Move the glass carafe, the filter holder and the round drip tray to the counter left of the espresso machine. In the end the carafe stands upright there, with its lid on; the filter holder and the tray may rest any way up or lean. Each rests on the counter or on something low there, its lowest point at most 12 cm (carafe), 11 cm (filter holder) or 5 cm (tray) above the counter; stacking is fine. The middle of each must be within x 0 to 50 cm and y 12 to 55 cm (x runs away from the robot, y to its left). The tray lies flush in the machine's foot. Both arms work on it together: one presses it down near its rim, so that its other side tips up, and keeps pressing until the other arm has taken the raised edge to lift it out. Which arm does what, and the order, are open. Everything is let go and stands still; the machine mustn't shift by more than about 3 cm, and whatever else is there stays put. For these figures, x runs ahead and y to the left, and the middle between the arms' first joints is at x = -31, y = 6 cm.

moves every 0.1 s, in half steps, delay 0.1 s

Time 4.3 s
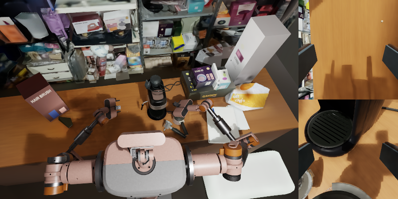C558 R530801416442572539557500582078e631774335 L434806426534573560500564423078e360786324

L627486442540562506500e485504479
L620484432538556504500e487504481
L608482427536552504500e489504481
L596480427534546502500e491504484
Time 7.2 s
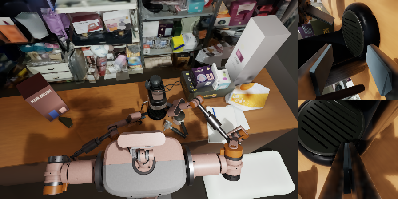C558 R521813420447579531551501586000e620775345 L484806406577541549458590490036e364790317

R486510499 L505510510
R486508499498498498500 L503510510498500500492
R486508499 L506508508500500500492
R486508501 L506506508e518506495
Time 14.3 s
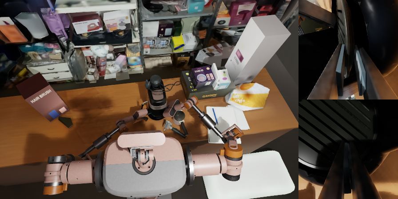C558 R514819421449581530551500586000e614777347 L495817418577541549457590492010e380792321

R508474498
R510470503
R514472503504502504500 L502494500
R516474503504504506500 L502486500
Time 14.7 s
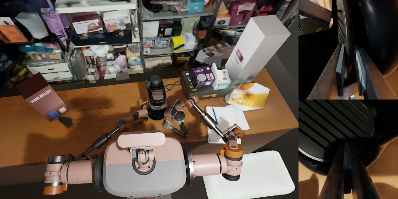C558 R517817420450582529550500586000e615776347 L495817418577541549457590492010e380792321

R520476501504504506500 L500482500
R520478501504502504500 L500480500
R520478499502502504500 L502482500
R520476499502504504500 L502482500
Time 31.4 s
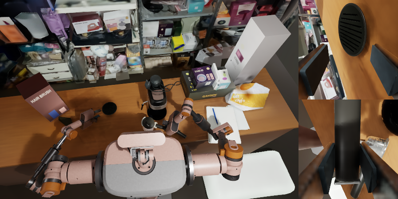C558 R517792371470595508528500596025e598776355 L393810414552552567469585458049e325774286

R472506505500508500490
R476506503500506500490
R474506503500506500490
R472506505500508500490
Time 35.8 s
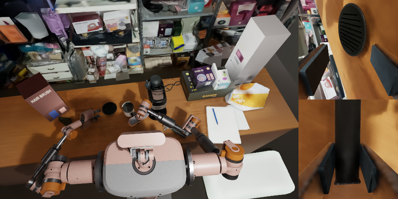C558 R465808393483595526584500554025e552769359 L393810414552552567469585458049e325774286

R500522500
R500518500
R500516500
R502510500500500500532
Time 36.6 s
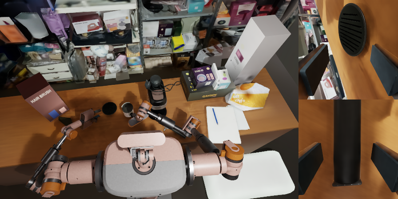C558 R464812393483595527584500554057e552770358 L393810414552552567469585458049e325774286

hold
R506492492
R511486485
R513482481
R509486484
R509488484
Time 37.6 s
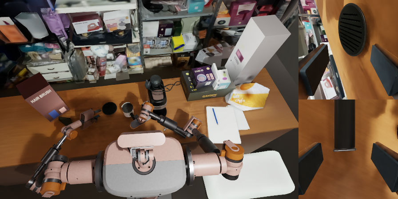C558 R468806387483595527584499554057e554772358 L393810414552552567469585458049e325774286

R511486483
R511482481
R509486484
R509486484
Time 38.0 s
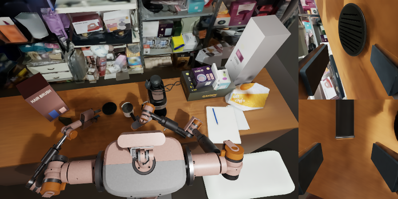C558 R470803384483595527584499554057e555772358 L393810414552552567469585458049e325774286

R511484483e508494508
R513482481e507494510
R511488487
R504496494
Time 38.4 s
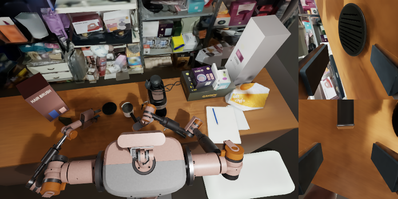C558 R473800380483595527584500554057e556772358 L393810414552552567469585458049e325774286

hold
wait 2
R508500498498498500500e506504498
R534502498494492502500e528516491
R568504498490488503500e557532481
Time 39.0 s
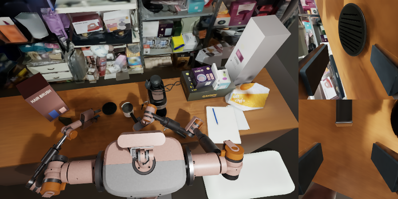C558 R475800380482595526583500555057e558773358 L393810414552552567469585458049e325774286

R602508495488486503500e584544470
R631510493490482503500e602548457
R653510490492480502500e617548444
R667508485496480500500e623542436
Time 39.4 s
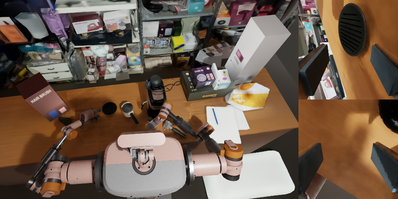C558 R496801378478596516574506567057e575781351 L393810414552552567469585458049e325774286

R669506479502480498500e624534428
R662504472504480496500e616524428
R642502469504482494500e599512435
R610500474504488492500e577504450
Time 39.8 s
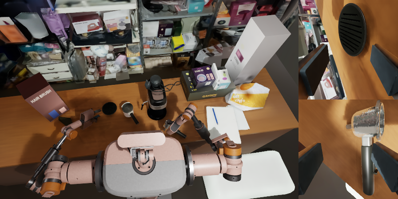C558 R529802373477596513562504578057e597787339 L393810414552552567469585458049e325774286

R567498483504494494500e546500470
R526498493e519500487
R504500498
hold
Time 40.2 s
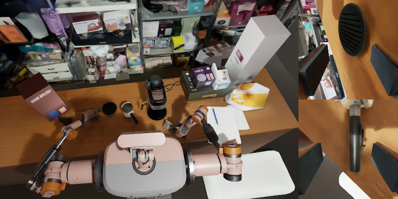C558 R541802371480597515558500581057e607787332 L393810414552552567469585458049e325774286

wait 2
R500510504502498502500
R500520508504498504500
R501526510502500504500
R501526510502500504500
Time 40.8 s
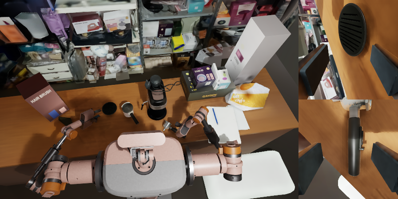C558 R540804372477596516557500582057e609788329 L393810414552552567469585458049e325774286

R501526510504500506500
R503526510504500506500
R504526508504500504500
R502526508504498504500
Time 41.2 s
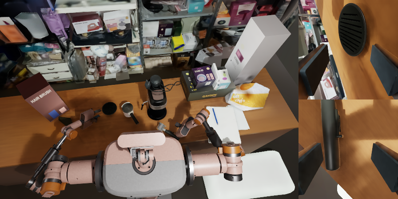C558 R540809374473595518557500582057e613788323 L393810414552552567469585458049e325774286

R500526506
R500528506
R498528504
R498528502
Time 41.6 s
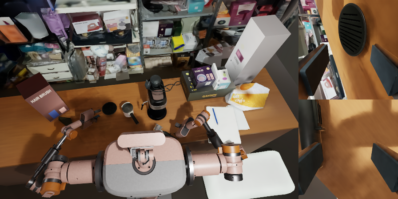C558 R540814375471594520556500583057e615789319 L393810414552552567469585458049e325774286

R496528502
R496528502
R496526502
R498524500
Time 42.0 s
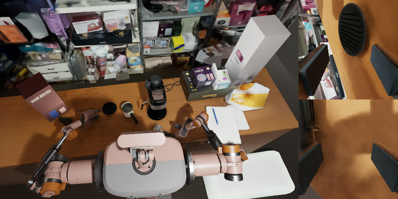C558 R539820376471594520556500583057e616789317 L393810414552552567469585458049e325774286

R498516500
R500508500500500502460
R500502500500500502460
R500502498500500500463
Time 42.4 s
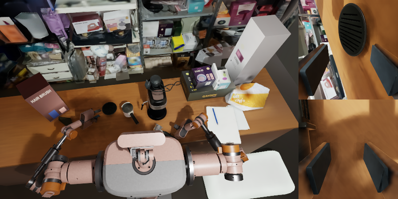C558 R539822376471594520556500583030e616789315 L393810414552552567469585458049e325774286

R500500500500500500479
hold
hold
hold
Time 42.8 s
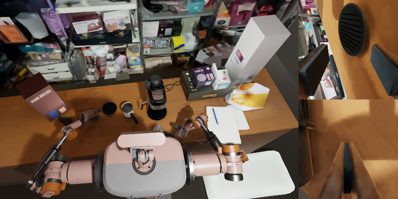C558 R539823376471594520556500583000e616789315 L393810414552552567469585458049e325774286

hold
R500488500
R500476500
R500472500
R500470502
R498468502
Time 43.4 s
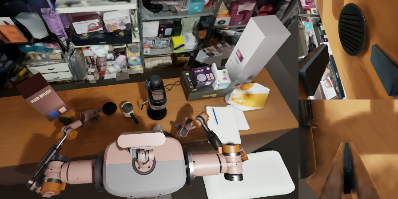C558 R540819376472594519556500583000e616789317 L393810414552552567469585458049e325774286

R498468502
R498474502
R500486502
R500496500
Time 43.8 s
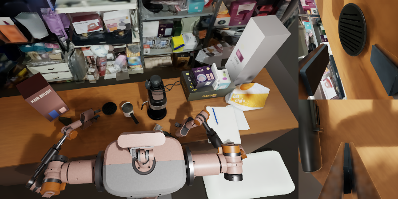C558 R540814376471594519556500583000e615789320 L393810414552552567469585458049e325774286

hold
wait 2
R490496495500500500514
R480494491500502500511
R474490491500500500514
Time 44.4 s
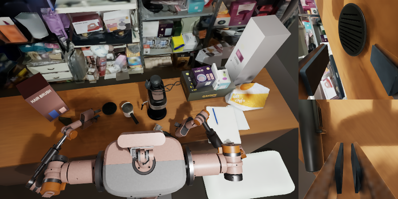C558 R538813375471594519557501582010e614789321 L393810414552552567469585458049e325774286

R474492491500500500510
R474492491500500500515
R475494489500500500511
R475496489500500500509
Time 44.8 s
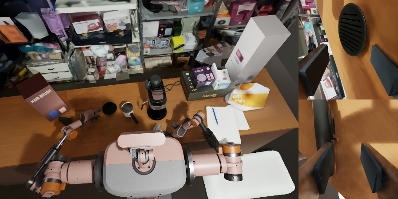C558 R533811373471594519557501582032e609790323 L393810414552552567469585458049e325774286

R475498489500500500506
R475498489502498500508
R475500489502498500506
R475502489500500500507
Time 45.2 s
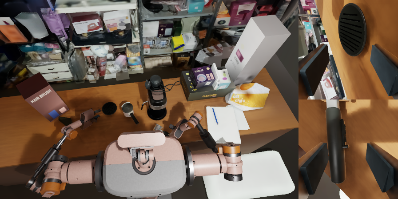C558 R528811371471594519557500582045e605791324 L393810414552552567469585458049e325774286

R475502489500500500505
R476506491500500500507
R478510491500500500506
R482518493
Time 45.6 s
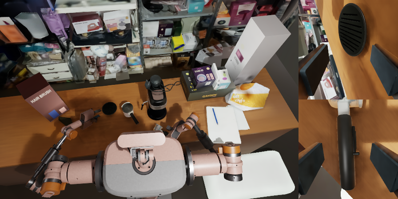C558 R524811369471594520557500582055e601792323 L393810414552552567469585458049e325774286

R486524497
R492526500
R496526502
R498528502
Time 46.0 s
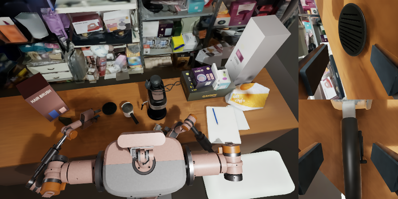C558 R521815369471594520557500582056e601793322 L393810414552552567469585458049e325774286

R498528500
R498528500
R498526502
R498516502
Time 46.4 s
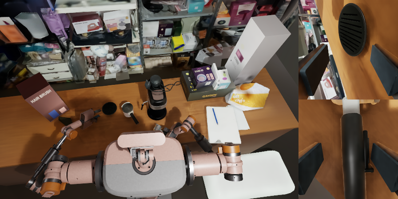C558 R520821369471593520557500582056e602793319 L393810414552552567469585458049e325774286

R500508500500500500460
R500502500500500500460
R500500500500500500463
R500500498500500500474
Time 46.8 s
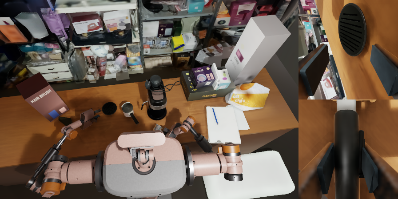C558 R520822370471593520557500582027e602793318 L393810414552552567469585458049e325774286

R500502500500500500475
R500500500500498500475
R500488498
R500476500
R500472500
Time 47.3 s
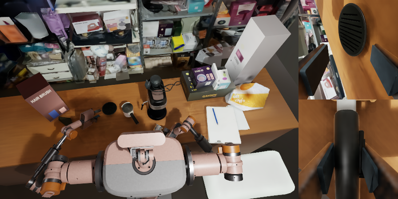C558 R521822369472594520557500582027e602793319 L393810414552552567469585458049e325774286

R498468502
R498468502
R498468504e479500513
R498474502e481500511
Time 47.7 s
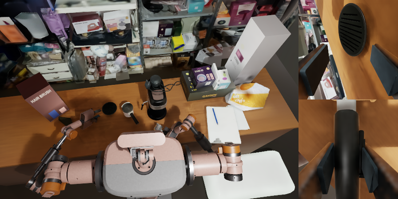C558 R521816369472594519557500582027e600793322 L393810414552552567469585458049e325774286

R498484502
R500494502
hold
hold
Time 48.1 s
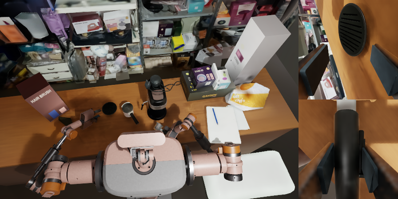C558 R521814369472594520557500582027e596793324 L393810414552552567469585458049e325774286

hold
R474488505500498502490e477498517
R413460512500490504490e423492558
R347422512504478506490e367474597
R318396503508470504490e336452612
R334396489512470501490e345440596
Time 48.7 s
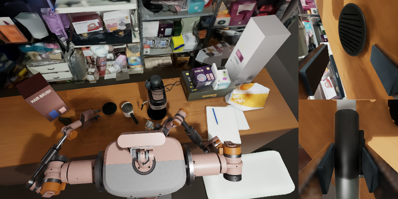C558 R500803371468593518549500587027e581790335 L393810414552552567469585458049e325774286

R389426486510478499490e393450561
R452466492504490498490e453476526
R490492497
hold
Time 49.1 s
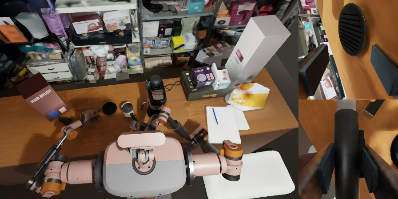C558 R481791369465592518536496593027e562782347 L393810414552552567469585458049e325774286

hold
hold
R486510503498504502490e496500500
R454536508494514502490e484498497
R419570512492524500490e468494496
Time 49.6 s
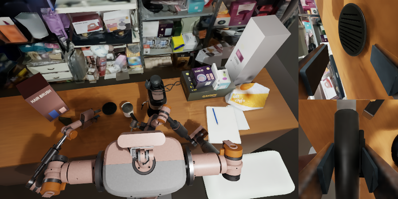C558 R479792370465592518540497592027e561782347 L393810414552552567469585458049e325774286

R401596513492530498490e458492496
R407606511494530496490e456490496
R427596510498526494490e460490496
R456564508500516496490e472494497
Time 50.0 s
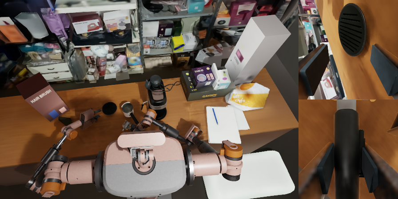C558 R461812372471594520559502580027e555781346 L393810414552552567469585458049e325774286

R482528503e488498497
R496506500
hold
hold
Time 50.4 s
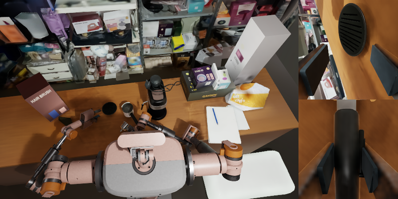C558 R457817373473594521563501578027e552780345 L393810414552552567469585458049e325774286

hold
R502510500
R500520500
R500524500
R500524500
R502520500
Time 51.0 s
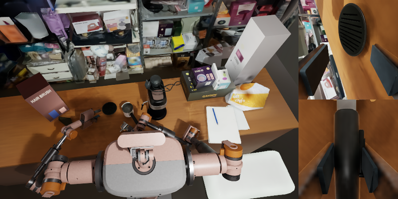C558 R456820373472594522563501578027e552781345 L393810414552552567469585458049e325774286

R502516500
R500510500500500500527
R500504500500500498527
R502500500500500498518
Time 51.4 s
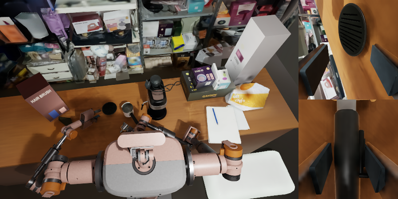C558 R456822373472594522563501577044e553781344 L393810414552552567469585458049e325774286

R500500500
hold
hold
R502490498
R504480496
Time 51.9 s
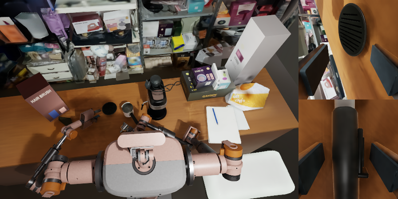C558 R457823373473594522564500577053e553781344 L393810414552552567469585458049e325774286

R504474498
R502472498
R502472498
R502472498
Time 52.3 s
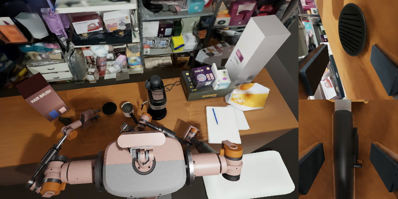C558 R458818373474594522563499577053e552780345 L393810414552552567469585458049e325774286

R502472498
R504472498e503488520
R502472496e503486522
R502472498
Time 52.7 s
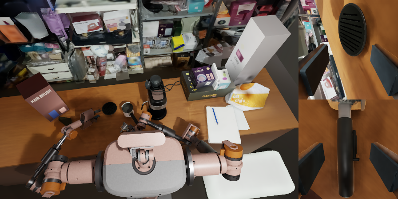C558 R458812372473594522564500577053e551779347 L393810414552552567469585458049e325774286

R502484500
R500494500
hold
hold
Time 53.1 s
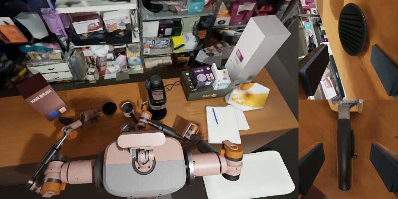C558 R459810372474594522563499577053e551777349 L393810414552552567469585458049e325774286

hold
hold
hold
hold
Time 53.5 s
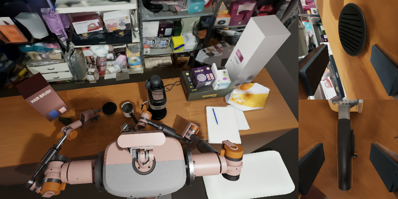C558 R459810372474594522563499577053e551777349 L393810414552552567469585458049e325774286

hold
hold
hold
hold
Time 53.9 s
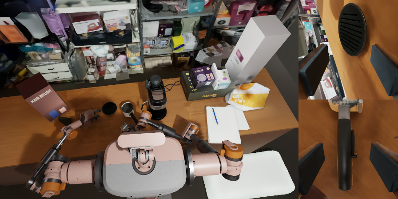C558 R459810372474594522563499577053e551777349 L393810414552552567469585458049e325774286

hold
hold
hold
hold
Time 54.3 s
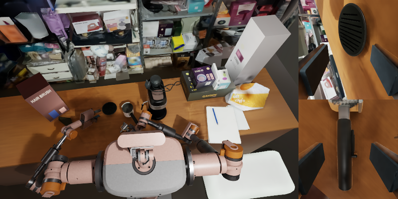C558 R459810372474594522563499577053e551777349 L393810414552552567469585458049e325774286

done
